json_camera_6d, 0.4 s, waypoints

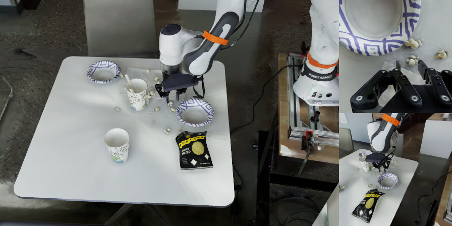R 12 -58 1520, 2 67 74, -96 21 -17, 40. Camera 1105, 0 -68 -73
{"arm": {"position": [0.012, -0.058, 1.520], "rotation": [0.264, 0.711, -0.651, -0.964, 0.206, -0.166], "gripper": 0.040}}

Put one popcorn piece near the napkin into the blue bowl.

{"arm": {"position": [0.004, -0.045, 1.528], "rotation": [0.268, 0.706, -0.655, -0.963, 0.199, -0.180], "gripper": 0.040}}
